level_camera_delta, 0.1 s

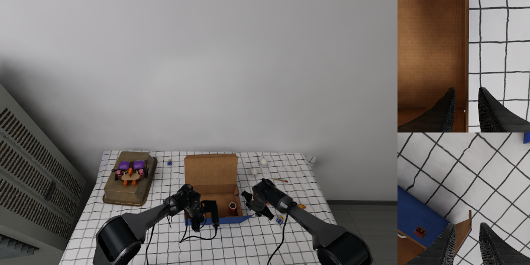R 246 820 309, 7 100 5, 68 -1 -74, 22. L 5 841 285, 16 99 1, 4 0 -100, 21. Camera 936, 0 73 69, 100 0 0

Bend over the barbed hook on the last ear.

R500500500 L501507497500500501501
